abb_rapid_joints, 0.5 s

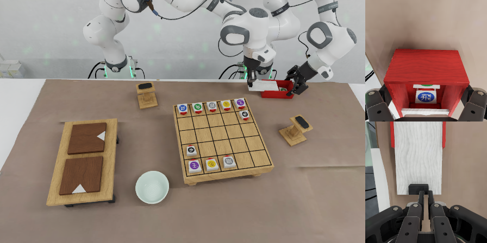R joints 55 30 18 -90 -10 128 -12, 236 281 78, 3 16 -99, 100 -3 2, 8. L joints 4 -41 31 -172 -2 122 -59, 232 473 28, -1 -43 -90, 100 -1 0, 81. Camera 1052 -54 873, -59 1 -81, 0 100 2
T_ROB_R: MoveAbsJ [54.5,30.5,18.1,-89.9,-10.3,127.9,-11.5], vmax, fine, tool0;
T_ROB_R: g_MoveTo 8.4;
T_ROB_L: MoveAbsJ [3.9,-40.7,31.4,-171.7,-1.9,121.9,-58.8], vmax, fine, tool0;
T_ROB_L: g_MoveTo 81.0;

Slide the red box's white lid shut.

T_ROB_R: MoveAbsJ [54.3,31.3,18.7,-91.5,-9.4,130.6,-11.8], vmax, fine, tool0;
T_ROB_R: g_MoveTo 8.0;
T_ROB_L: MoveAbsJ [3.8,-40.6,31.5,-171.6,-1.9,121.9,-58.9], vmax, fine, tool0;
T_ROB_L: g_MoveTo 41.4;
